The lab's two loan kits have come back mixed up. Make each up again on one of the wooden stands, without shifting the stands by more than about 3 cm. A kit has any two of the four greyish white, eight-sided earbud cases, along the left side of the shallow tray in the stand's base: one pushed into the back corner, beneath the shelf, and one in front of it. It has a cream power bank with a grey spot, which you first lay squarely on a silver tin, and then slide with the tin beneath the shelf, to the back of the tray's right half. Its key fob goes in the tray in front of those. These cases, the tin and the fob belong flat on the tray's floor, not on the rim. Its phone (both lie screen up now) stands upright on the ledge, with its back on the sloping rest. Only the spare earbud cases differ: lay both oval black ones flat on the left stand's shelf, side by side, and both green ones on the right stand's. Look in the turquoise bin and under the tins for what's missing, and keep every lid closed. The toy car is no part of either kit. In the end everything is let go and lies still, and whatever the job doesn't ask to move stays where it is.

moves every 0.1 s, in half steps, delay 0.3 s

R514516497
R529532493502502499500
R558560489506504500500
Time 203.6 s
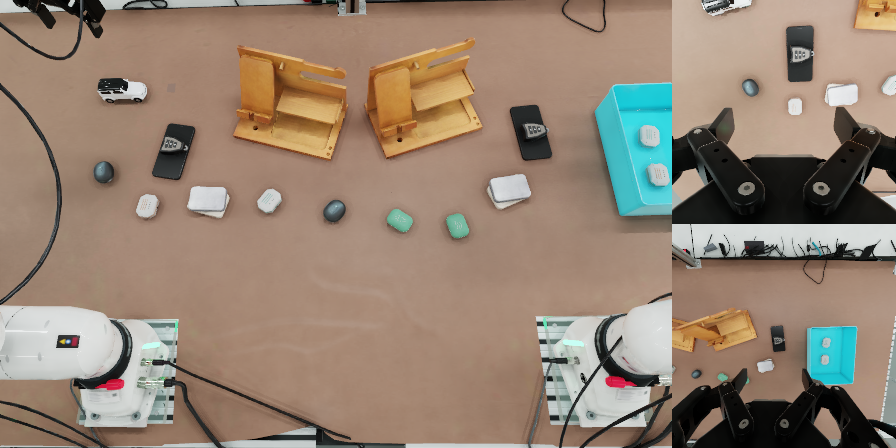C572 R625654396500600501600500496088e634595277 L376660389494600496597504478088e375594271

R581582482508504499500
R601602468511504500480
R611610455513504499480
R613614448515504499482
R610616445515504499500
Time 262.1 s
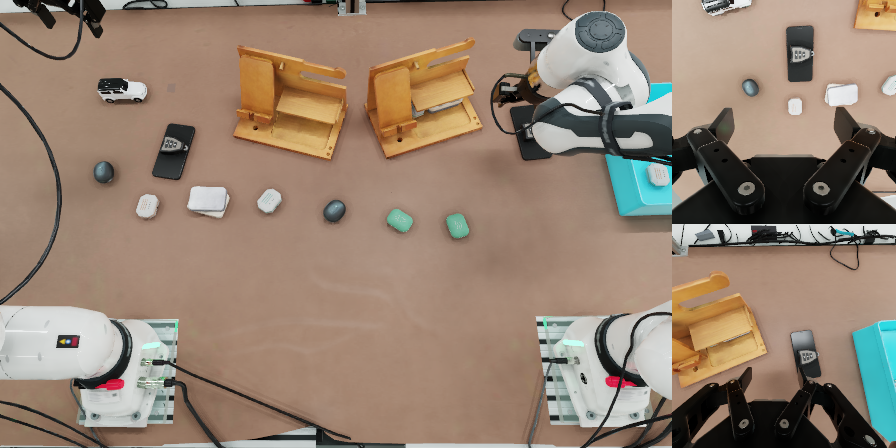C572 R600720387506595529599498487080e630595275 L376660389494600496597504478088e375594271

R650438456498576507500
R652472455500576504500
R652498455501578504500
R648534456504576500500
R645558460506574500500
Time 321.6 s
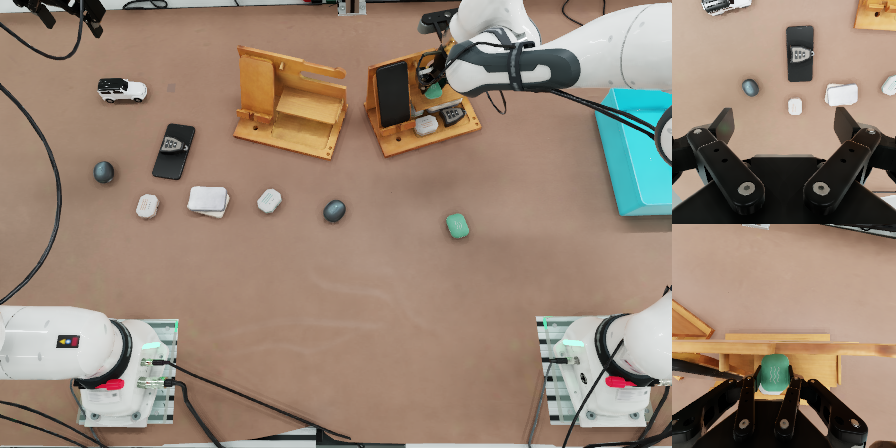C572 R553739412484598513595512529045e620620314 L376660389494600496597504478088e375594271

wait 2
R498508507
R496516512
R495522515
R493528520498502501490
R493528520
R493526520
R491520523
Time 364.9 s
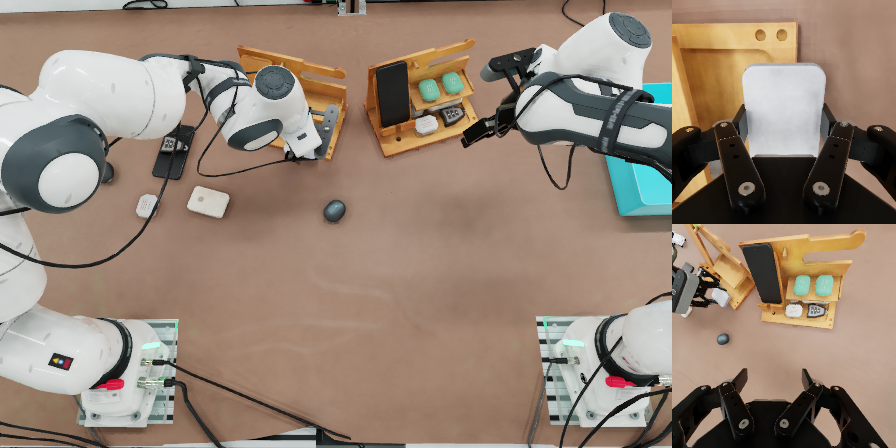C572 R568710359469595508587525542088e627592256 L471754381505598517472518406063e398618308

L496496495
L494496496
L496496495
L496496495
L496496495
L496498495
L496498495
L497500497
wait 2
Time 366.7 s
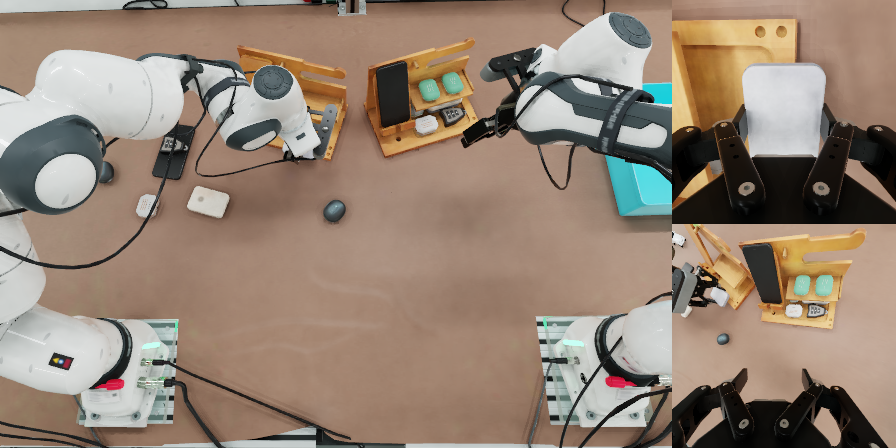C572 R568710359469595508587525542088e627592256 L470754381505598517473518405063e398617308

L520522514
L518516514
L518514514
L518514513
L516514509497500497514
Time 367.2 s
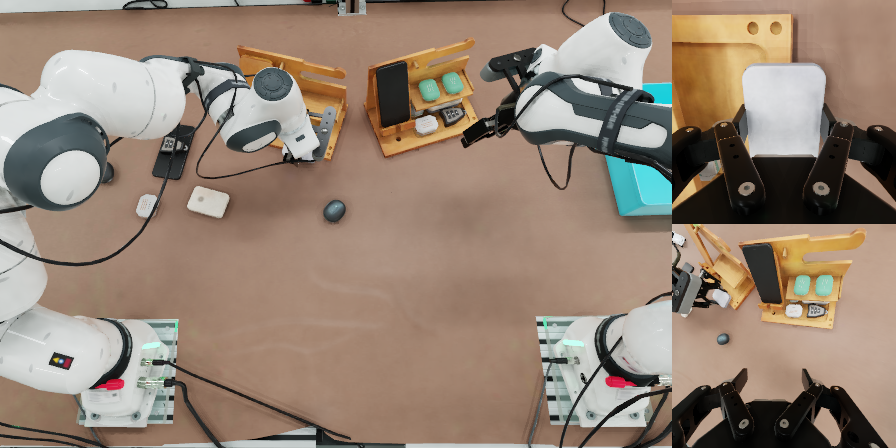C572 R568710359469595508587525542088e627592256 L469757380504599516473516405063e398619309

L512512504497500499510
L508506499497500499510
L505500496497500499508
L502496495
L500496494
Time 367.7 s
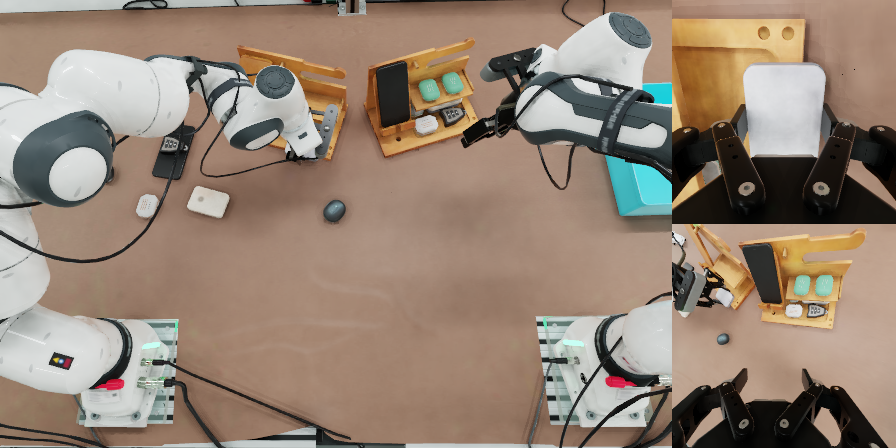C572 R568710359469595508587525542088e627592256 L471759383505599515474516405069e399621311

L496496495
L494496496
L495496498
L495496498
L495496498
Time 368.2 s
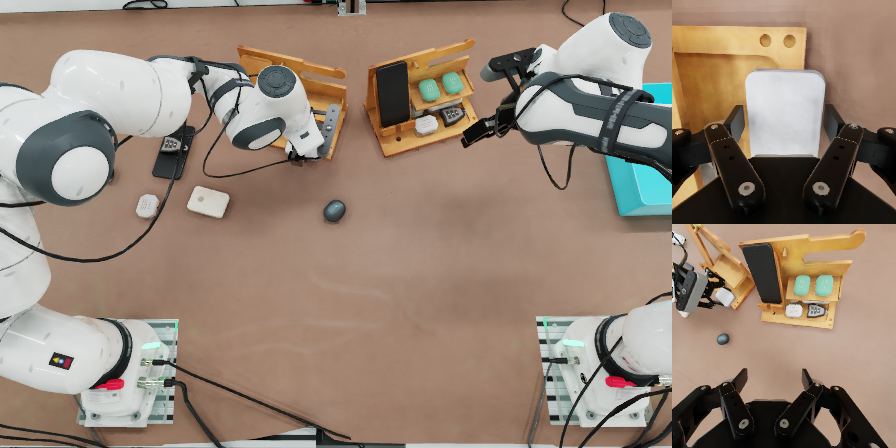C572 R568710359469595508587525542088e627592256 L472759382506599515475516405072e399622312

L496496500
L495480493
L493464488
L489438476
L485418467
L448414447499502503500
L412416433497502503500
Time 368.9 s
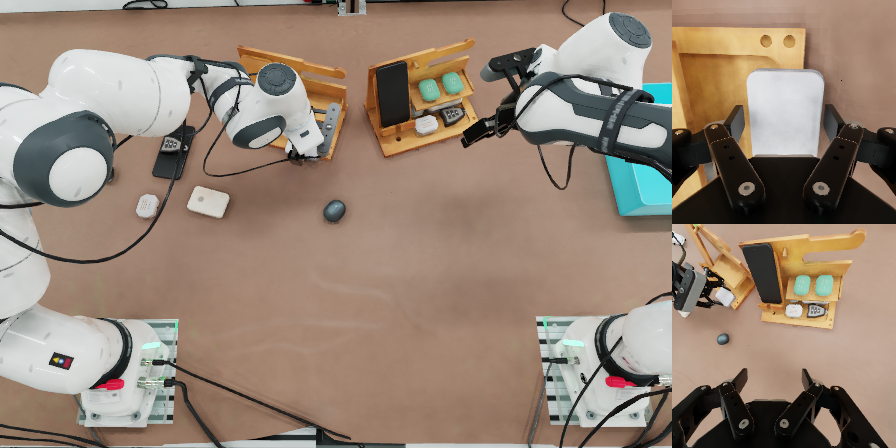C572 R568710359469595508587525542088e627592256 L472758382506599514474515405072e399621311

L371438419495502504500
L343456412493500505500
L330476408494500507515
L331488410494500507515
L338500412495502504515
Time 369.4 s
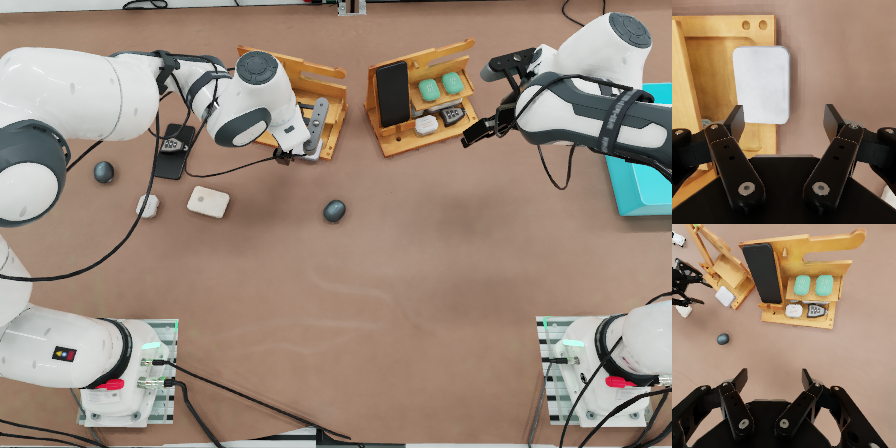C572 R568710359469595508587525542088e627592256 L463743374506599511473512404072e392609300

L343508414497502503500
L347518419497502503500
L350526420498500505500
L369532432
L388538442501500504500
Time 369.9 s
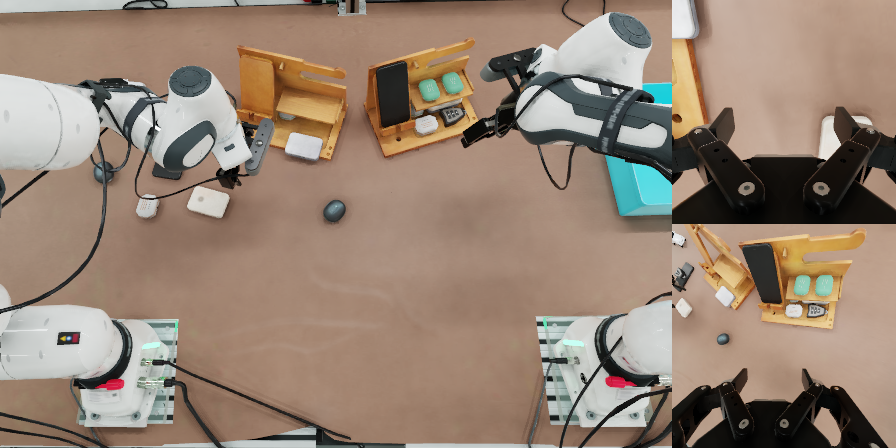C572 R568710359469595508587525542088e627592256 L436742360502600503472503404087e383599286

L424540463
L452540480
L478526498
L491516505506502500500
L499512509
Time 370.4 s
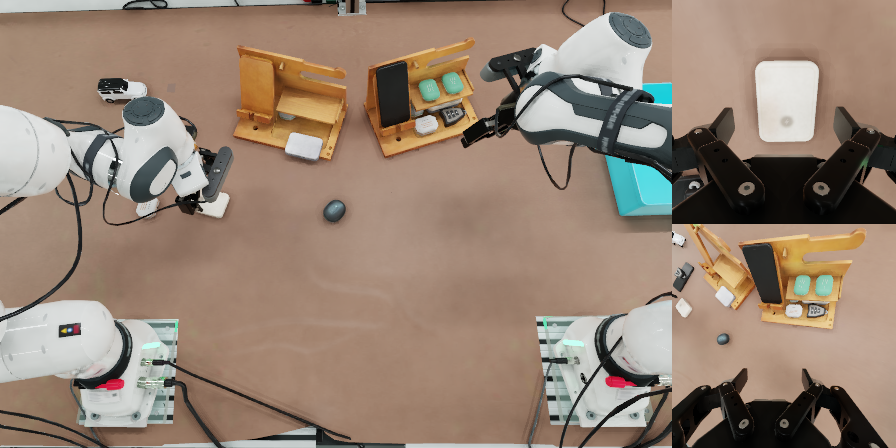C572 R568710359469595508587525542088e627592256 L411750345500600498472498404087e381596278

L500510511
L500510511
L500510511
L500510506
L501508502
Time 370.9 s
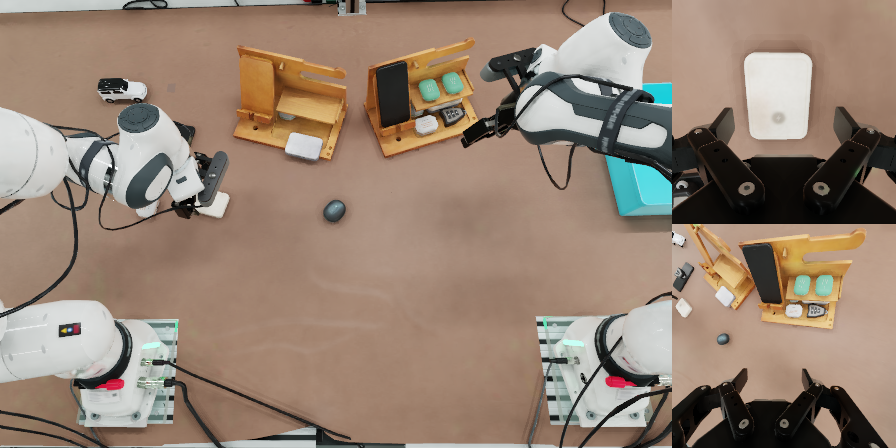C572 R568710359469595508587525542088e627592256 L409752344500600498472498404087e380596279

hold
hold
hold
L501496502
L500496500
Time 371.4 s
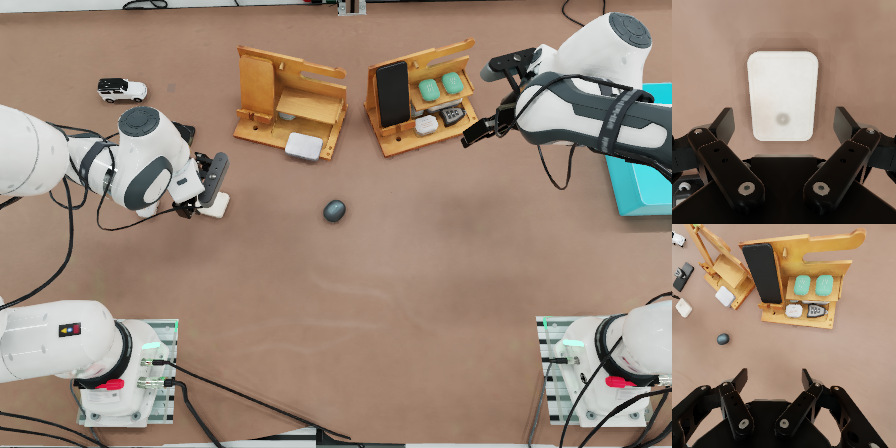C572 R568710359469595508587525542088e627592256 L409754345500600500471500404087e380596281

L500496500
L500496500
L500496500
L500496500
L500496500
L500496500
L498496501
L498496501
L498496501
L498496501
L498496501
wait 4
L499502496
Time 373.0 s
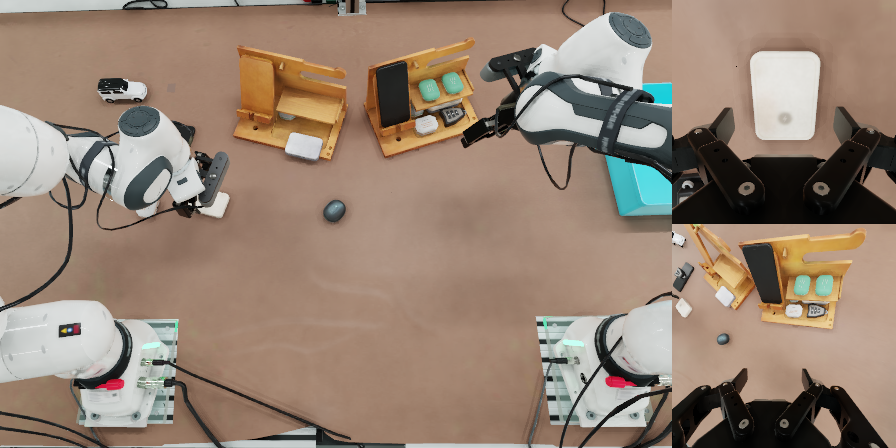C572 R568710359469595508587525542088e627592256 L409753346500600501471501404087e380596281

L499514496
L499526496
L499538498
L504550500
L509556501
L513560501496502495500
L514548503495502493500
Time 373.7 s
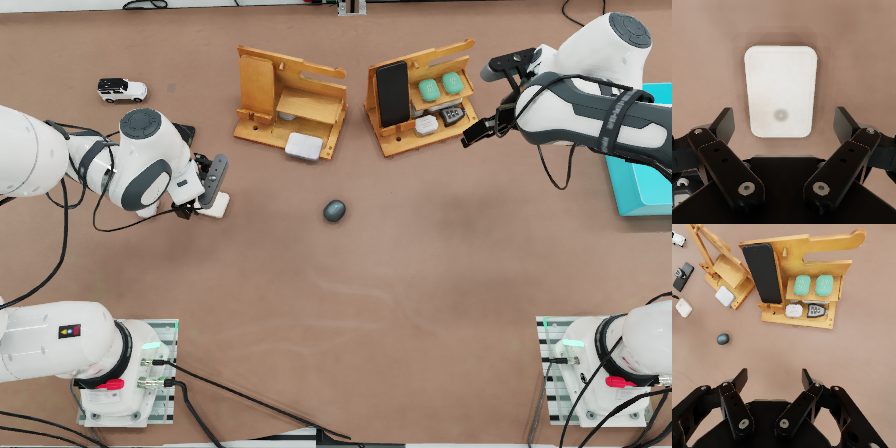C572 R568710359469595508587525542088e627592256 L408754345497600501472500404087e379597281

L516536509498502494500
L514524514
L512518515
L514516514
L514516514
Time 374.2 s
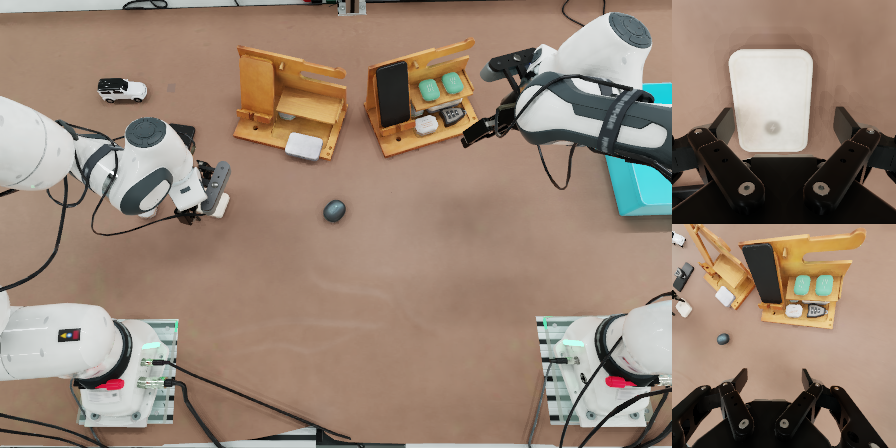C572 R568710359469595508587525542088e627592256 L408760344498600500471499404087e379599287

L511516511
L509514507
L505510502499500498460
L503504501499500498460
L500500500500500500460
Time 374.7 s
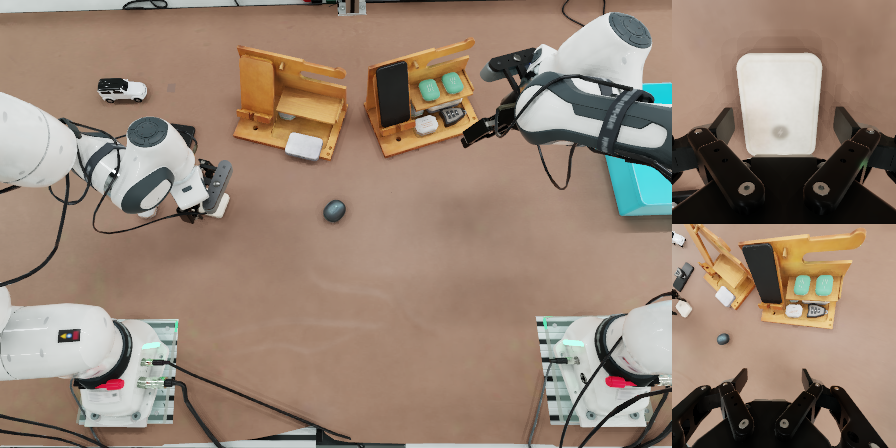C572 R568710359469595508587525542088e627592256 L409761345499600500471500404087e379600289

L498496501500500500460
L496494500500500500460
L496494500500500500460
L496494500500500500460
L496494500
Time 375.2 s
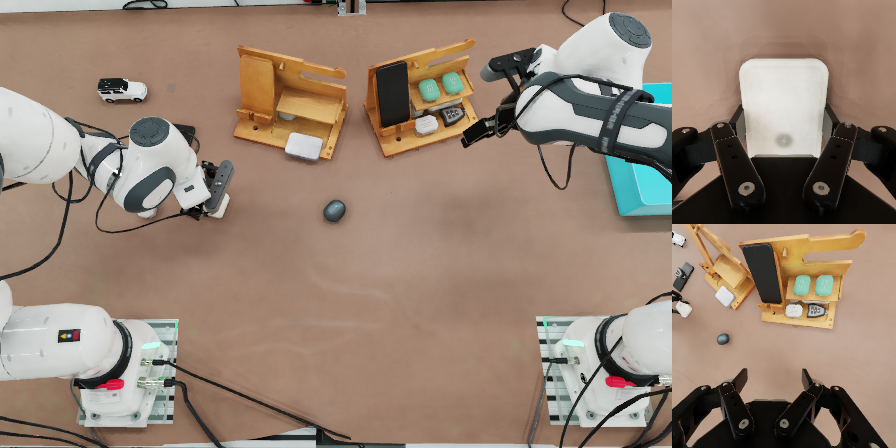C572 R568710359469595508587525542088e627592256 L410763345500600500471500404066e378601292

L497494499
L499494498
L499494498
L499496498
L499496498
L497496497
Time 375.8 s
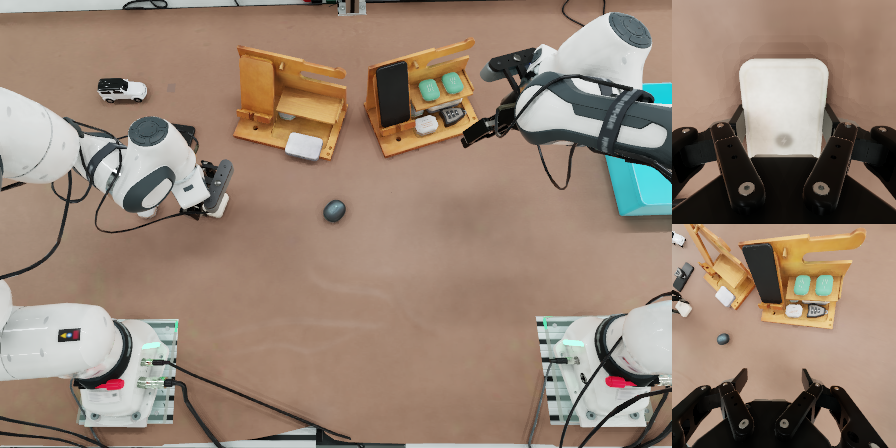C572 R568710359469595508587525542088e627592256 L409763346500600500471500404066e378601292

L499496496
L499496496
L499496496
L498498494
L496500495
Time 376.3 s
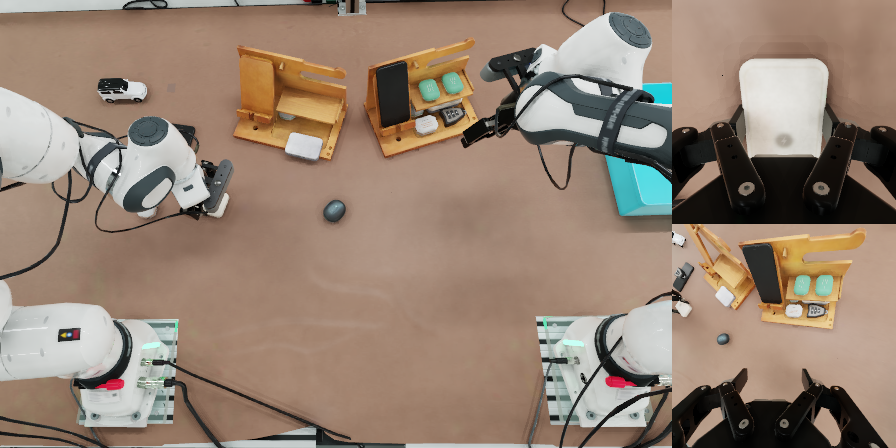C572 R568710359469595508587525542088e627592256 L410762346500600500471500404066e378601292

L499500496
hold
hold
hold
hold
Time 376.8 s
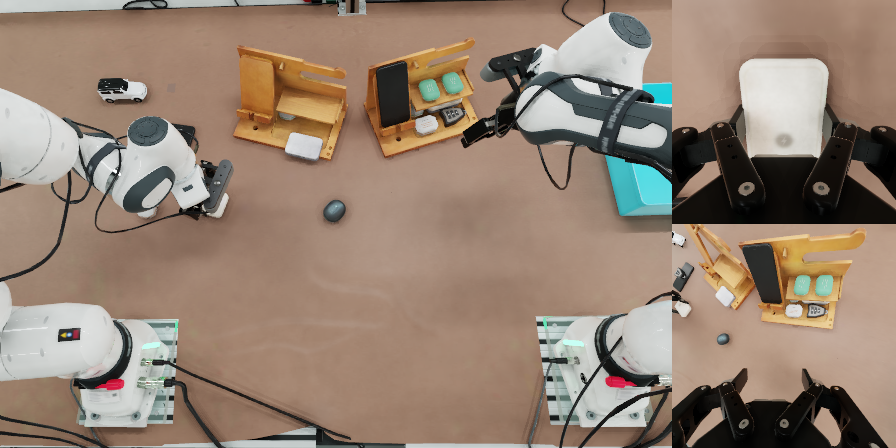C572 R568710359469595508587525542088e627592256 L409762345500600500471500404066e378601291

L500478500
L499456498
L522424513
L542400527
L582404552
L616414576
L646438590503498501490
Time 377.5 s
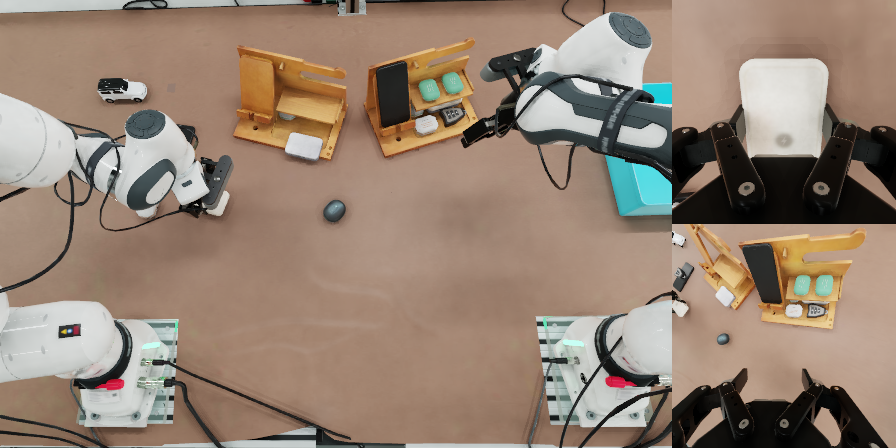C572 R568710359469595508587525542088e627592256 L411757345501600498471498404066e379599286

L664458598
L670484604499494498490
L672508610497494499490
L670532615496494500490
L665550619496494500490
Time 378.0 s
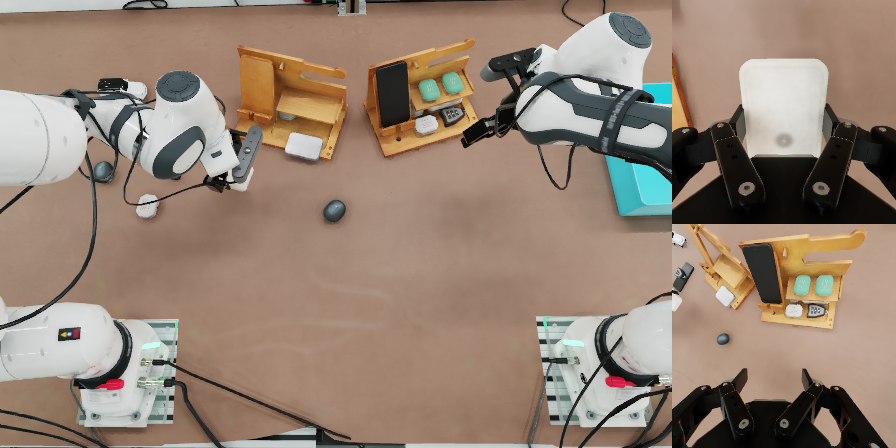C572 R568710359469595508587525542088e627592256 L432739356499600502470501405066e384597280

L640572620496494501490
L616588619499492503490
L573596603500492504490
L542594589501494504490
L517574566502494506490
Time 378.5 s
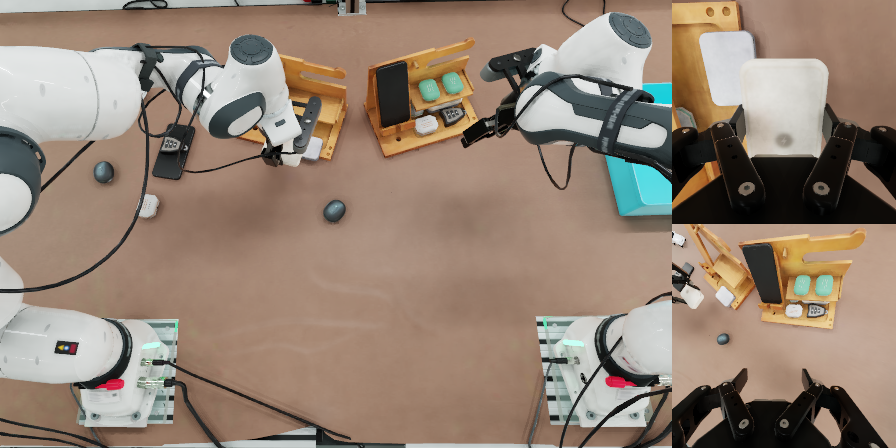C572 R568710359469595508587525542088e627592256 L463738370501600500470500405066e390607298

L502552551504494505490
L495534538505494507490
L493526533505496507490
L492524531505496507490
L492526529505496507490
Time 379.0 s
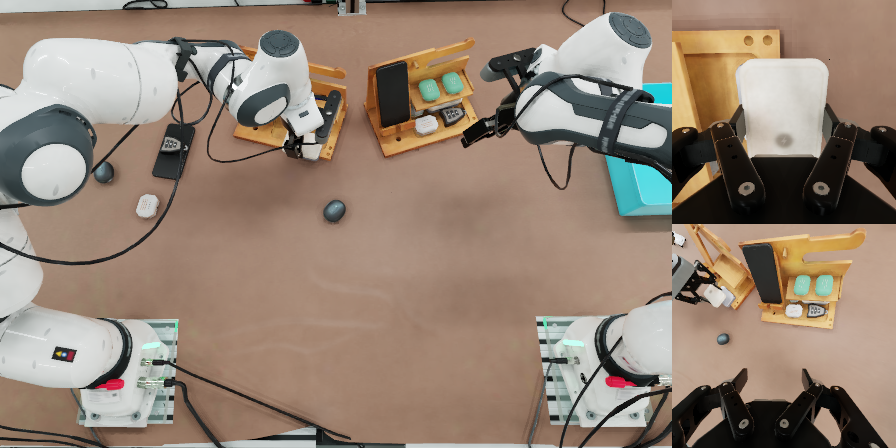C572 R568710359469595508587525542088e627592256 L471748378502600498471498404066e395619310

L495526526504496505490
L498524518
L502516510
L501508504
hold
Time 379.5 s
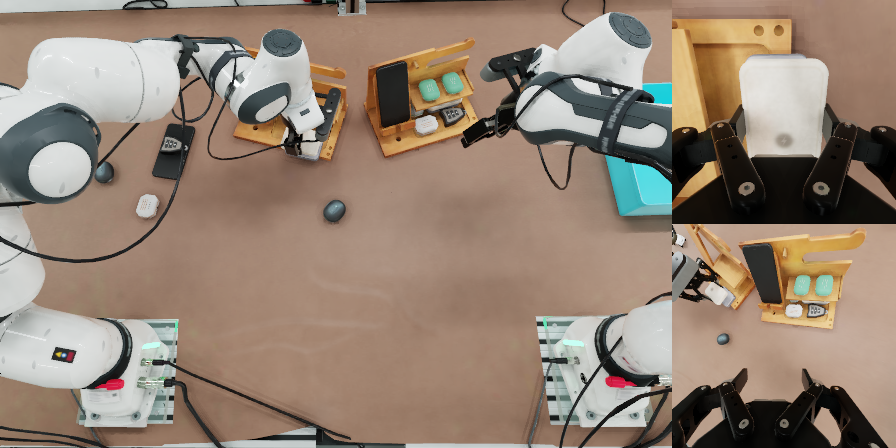C572 R568710359469595508587525542088e627592256 L470750381499600500473500404066e396620312

L500492500
L497492499
L497492497
L496494495
L496494495
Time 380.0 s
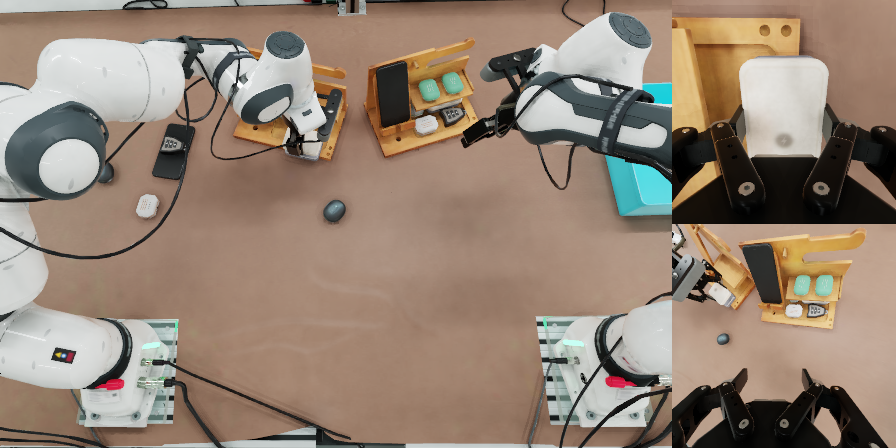C572 R568710359469595508587525542088e627592256 L470752383499600500473499404066e396623313

L496494495
L496494495
L496496495
L495498493
L495500493
L496502495
L497500497
hold
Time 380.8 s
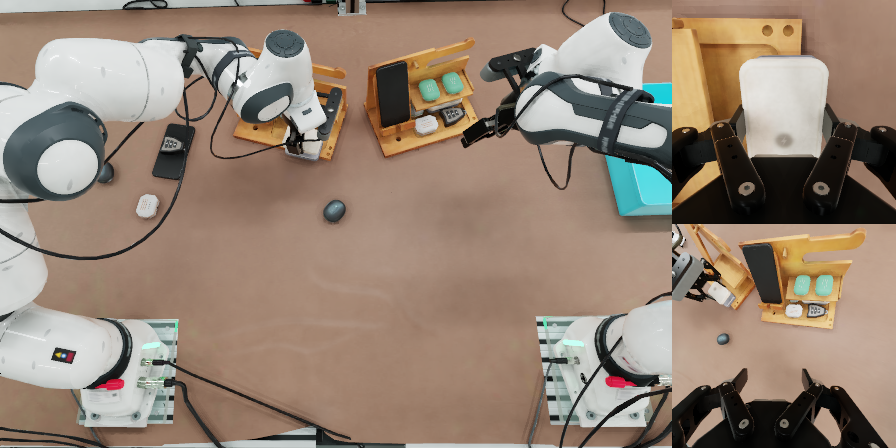C572 R568710359469595508587525542088e627592256 L470751383499600500473500404066e396622313

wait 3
L503510503
L506520504
L506528504
L511534507
L514532508
L514528510
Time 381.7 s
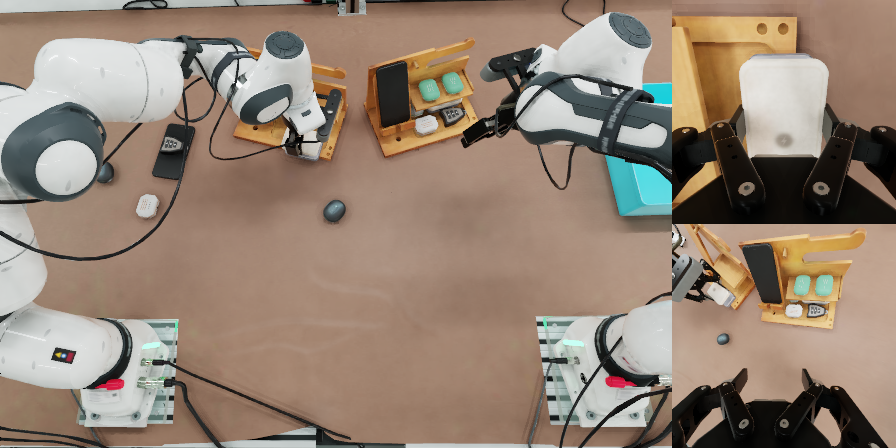C572 R568710359469595508587525542088e627592256 L470751382498600500473500404066e396622313

L517522511
L518518513
L516516513
L516516513
L515514511502500499514
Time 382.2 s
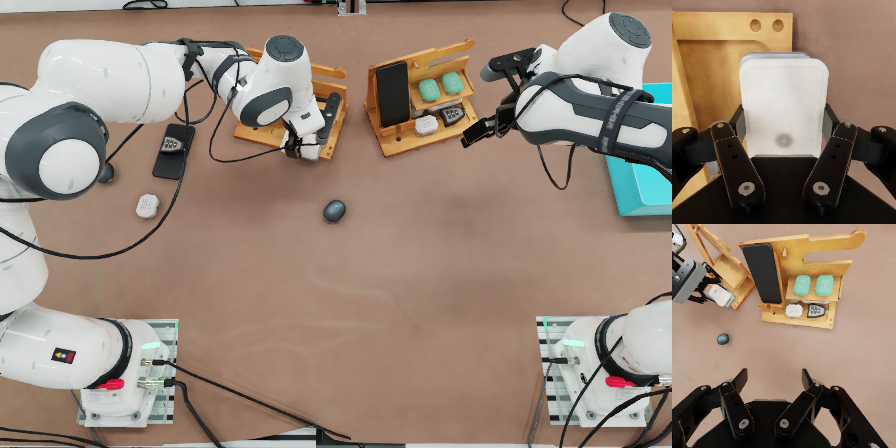C572 R568710359469595508587525542088e627592256 L469753381498600499473498404066e397623313

L512512510500500500509
L510506509500500500509
L505502507500500500507
hold
L495500498
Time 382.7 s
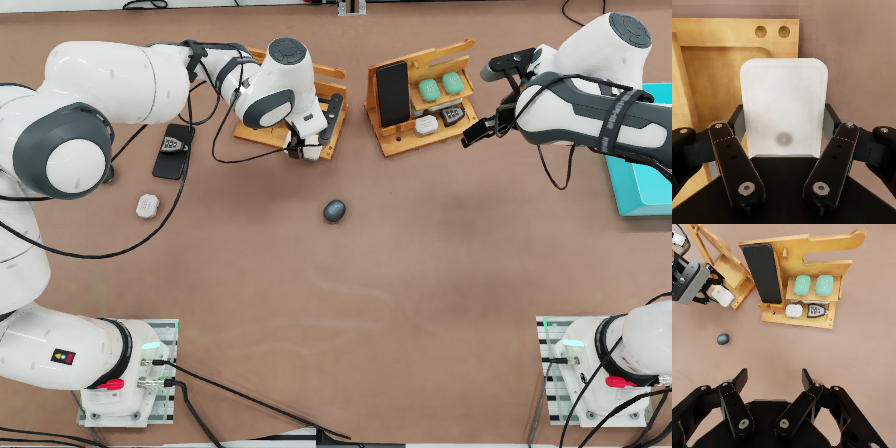C572 R568710359469595508587525542088e627592256 L471755382499600500473500404072e397624314

L494500496
L494500496
L496500495
L496498495
L496498495
L497484493
L496470489
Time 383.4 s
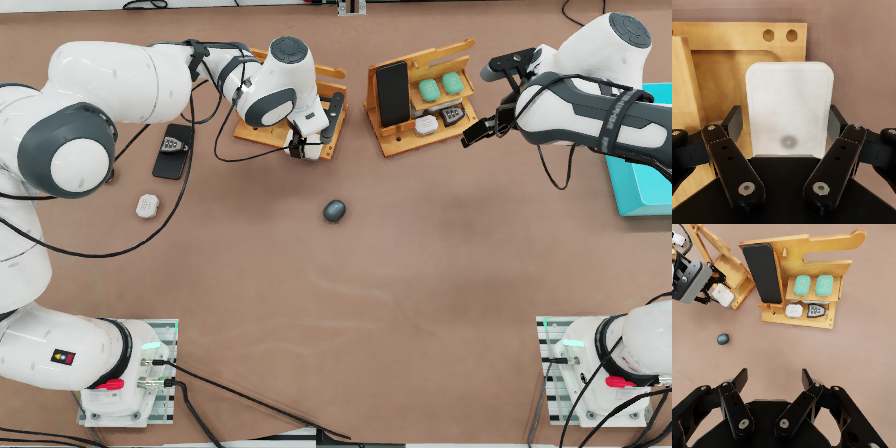C572 R568710359469595508587525542088e627592256 L471756383499600500473500404075e398625315

L494454485500498500500
L494440479500496500500
L491448471499480498500
L488460462497466497500
L484476453496448495500
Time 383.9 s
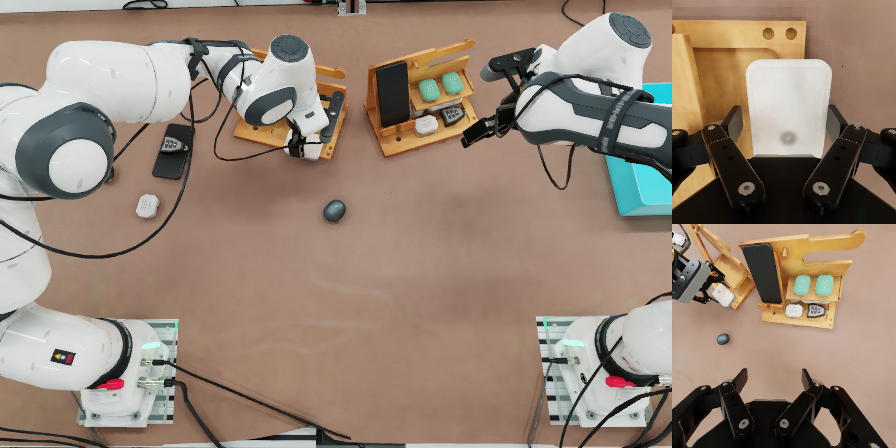C572 R568710359469595508587525542088e627592256 L471754383498600501473500404075e398624314

L485486448495436493500
L485490448497428493474
L485488450499424492474
L485486450500424494474
L486484452500424494488
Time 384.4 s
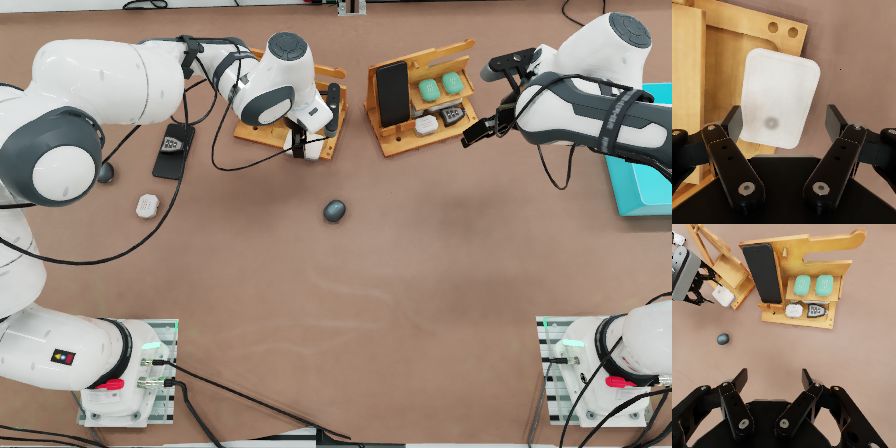C572 R568710359469595508587525542088e627592256 L470749380497600501495501400075e397620311

L486484452502422493500
L487484454502422493500
L484484453502422493500
L484484453502422493500
L485484454502422493500
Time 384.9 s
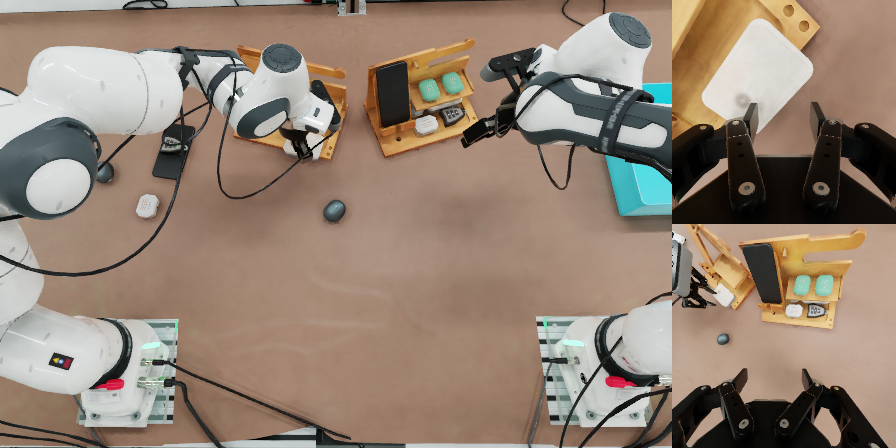C572 R568710359469595508587525542088e627592256 L468749374498600501547502412049e398615305

L485484454502422493500
L486484458502428493500
L487486460503434492500
L487486466502448493500
L489486470502460493500
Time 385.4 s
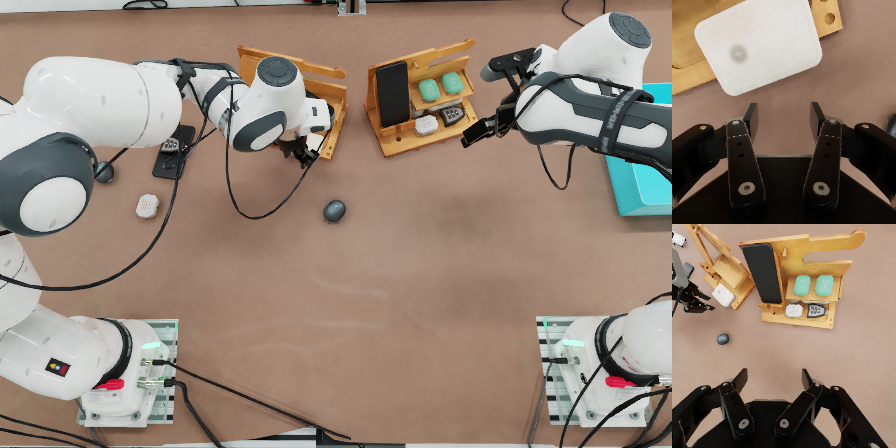C572 R568710359469595508587525542088e627592256 L466749368498600502583503444049e400611300

L491486478500474494500
L494486483500484494500
L497488486499490492500
L497490486499492492500
L497490486500494494500
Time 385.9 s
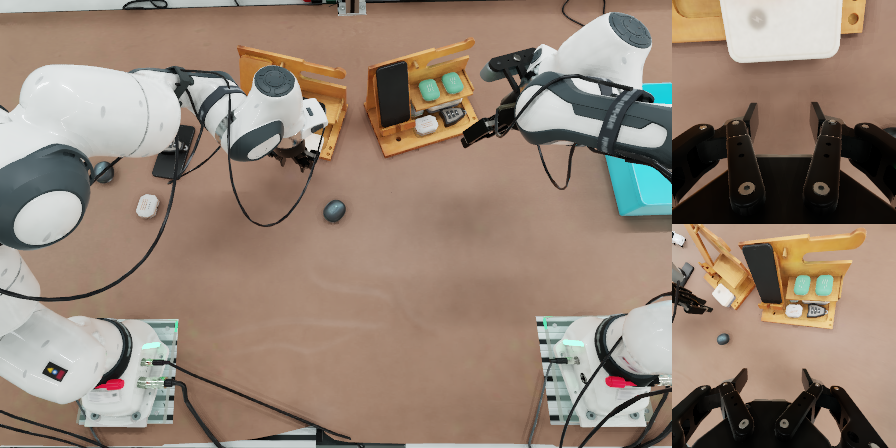C572 R568710359469595508587525542088e627592256 L465749364497600503595503468049e401609296

L497490486500496494500
L498488488
L496490491
L498494494
hold
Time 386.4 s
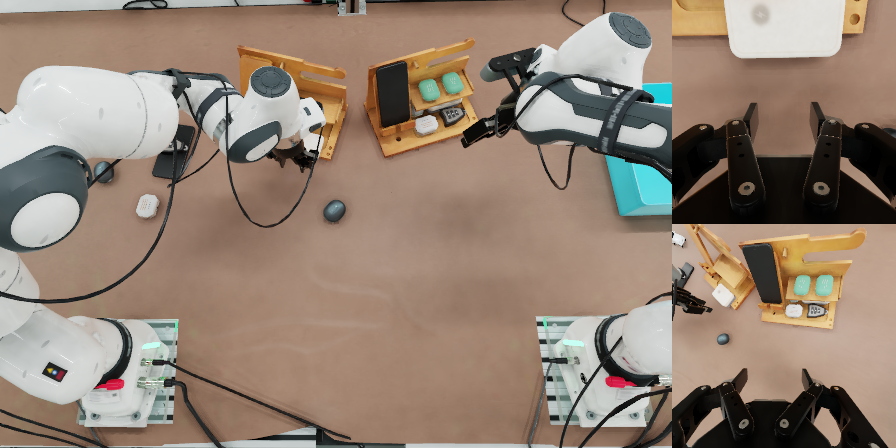C572 R568710359469595508587525542088e627592256 L465748363499600503596501472049e400608295

hold
L503504503
L503504503
L503504503
L503504503
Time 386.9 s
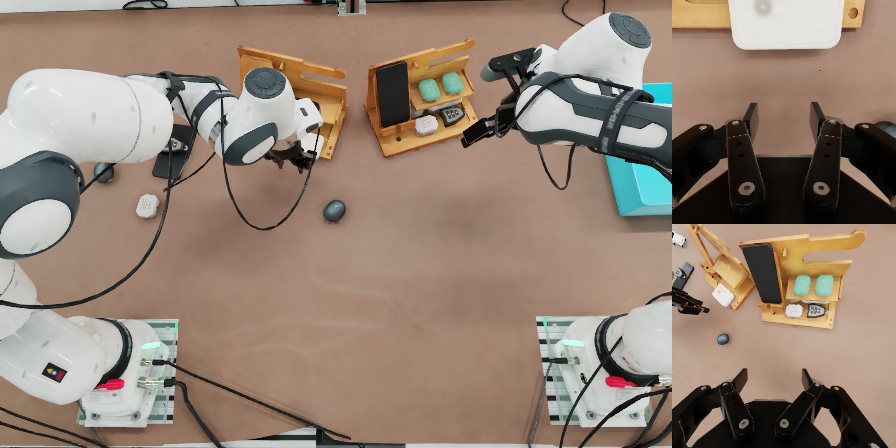C572 R568710359469595508587525542088e627592256 L464747362501600504596500472049e399607293

L503504503
L503504503
L503504503
L503504503
L503504503
L503504503
L503504503
L504502505
L504500505
L501500504
hold
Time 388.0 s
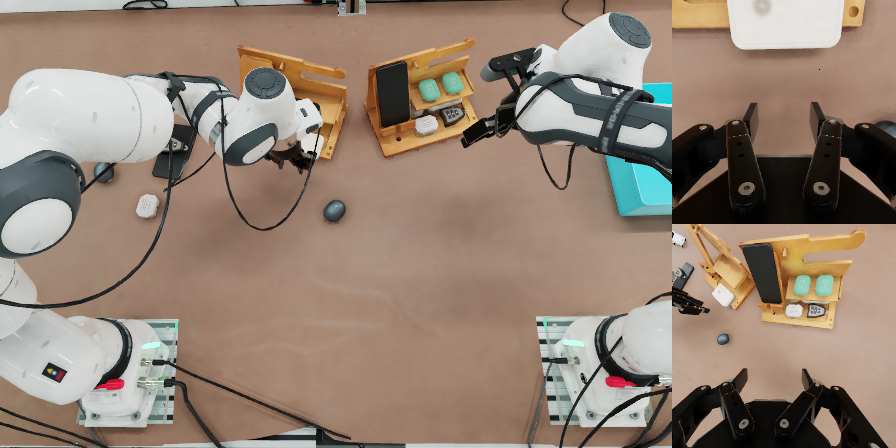C572 R568710359469595508587525542088e627592256 L464747362501600503596500471049e400607294

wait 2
L500514504
L502530510
L505546518
L507558523
L510554531
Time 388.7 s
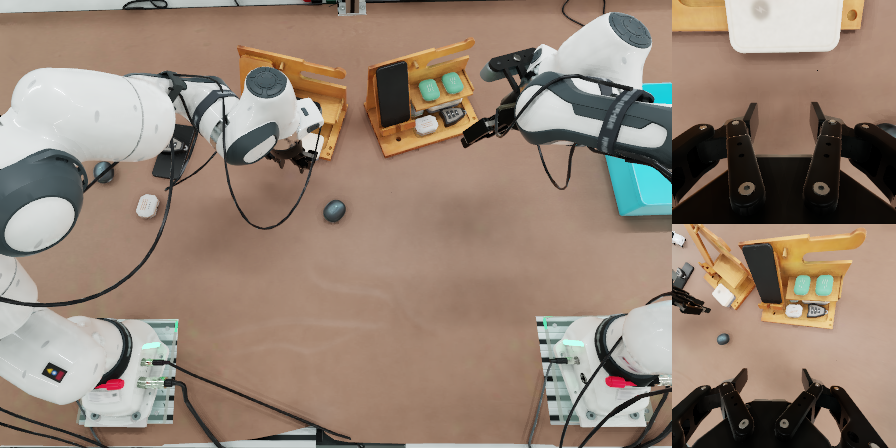C572 R568710359469595508587525542088e627592256 L465747363501600503596500472049e400607294

L511546534
L512530536
L512518536
L506508528
L503502518
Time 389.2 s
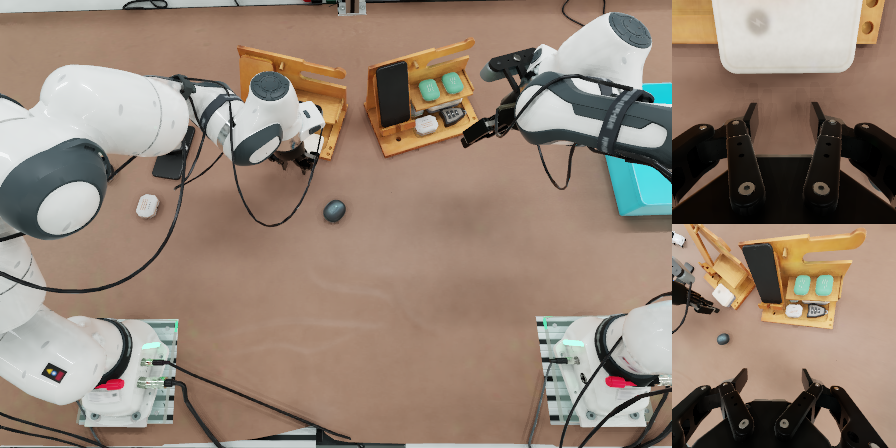C572 R568710359469595508587525542088e627592256 L466757366502600502596499473049e403613300

L499498509
L497498503
L494498502
L494498502
L497498516
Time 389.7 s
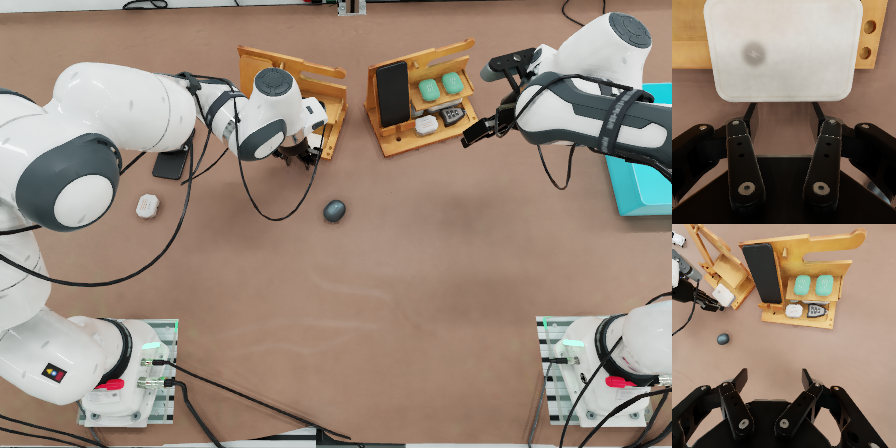C572 R568710359469595508587525542088e627592256 L467758370502600502596498473049e404616303

L502498527
L508500538
L512502543
L513506546
L516508547
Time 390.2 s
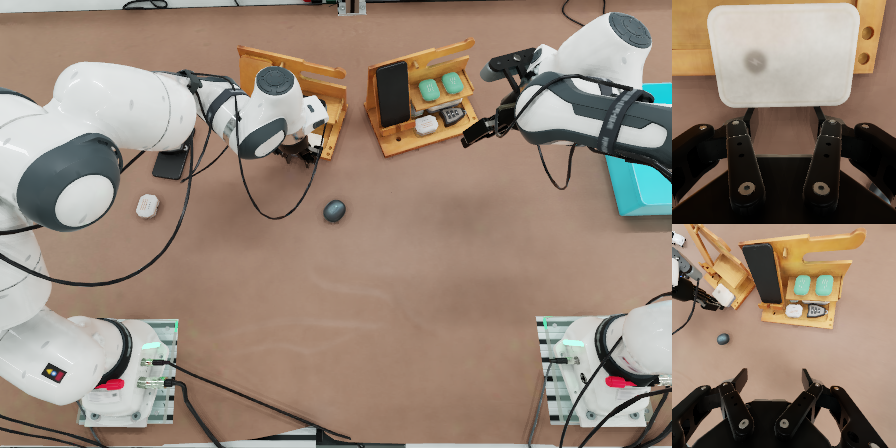C572 R568710359469595508587525542088e627592256 L467758372502600503596499472049e404617304

L515508550
L515508550
L515506550504500500500
L517506549506500500500
L514504542512500498500
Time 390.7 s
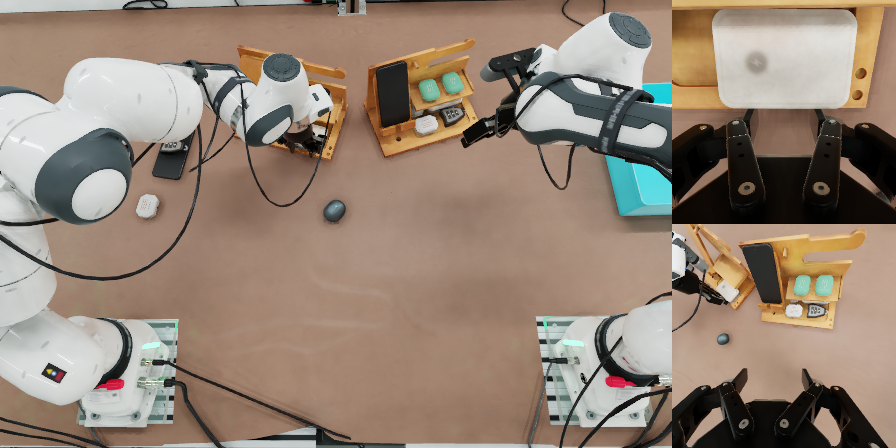C572 R568710359469595508587525542088e627592256 L470758380501600504596500472049e406620307

L511504534516500496500
L511504528518500495500
L508504521519498495500
L506506515519496495500
L504504509521496492500
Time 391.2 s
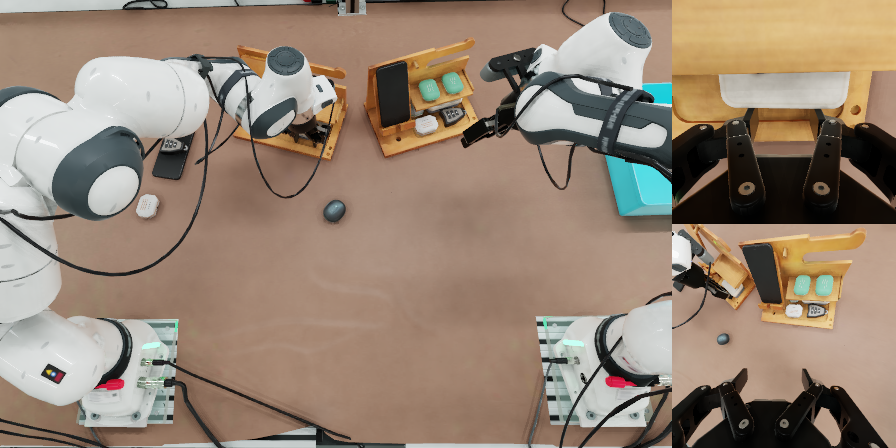C572 R568710359469595508587525542088e627592256 L472758387502600509596501470049e408624309

L502502510521496492500
L500502511521496492500
L500498511519496493500
L501498513519496493500
L501498515519496493500
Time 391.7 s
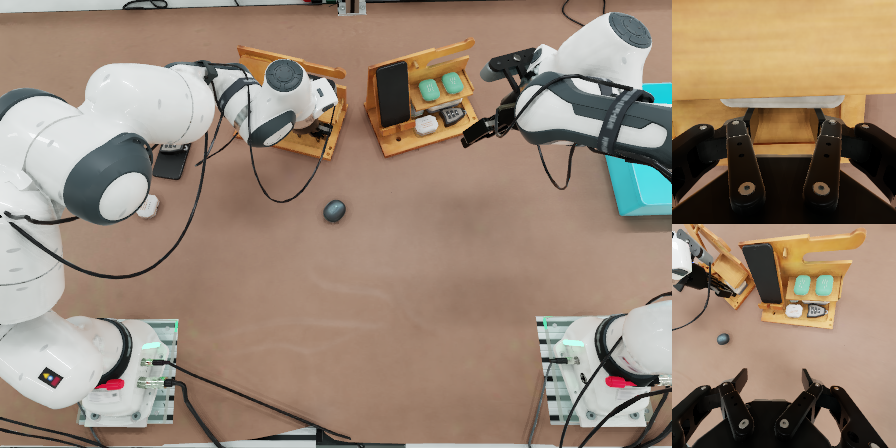C572 R568710359469595508587525542088e627592256 L474759391505598520595501470049e410624308

L501498515519496493500
L501500515518496491500
L502502512516496492500
L500502506511496494500
L498502501507496495500
